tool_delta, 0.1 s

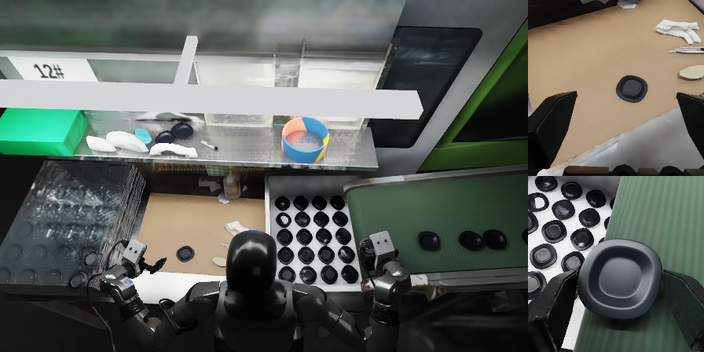R 330 916 354, -10 66 75, 96 -13 24, 65. L -350 1006 368, 42 59 69, 87 -4 -49, 82. Camera 1167, 1 83 56, 100 -1 0

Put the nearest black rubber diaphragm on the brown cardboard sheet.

R532498520499511509493
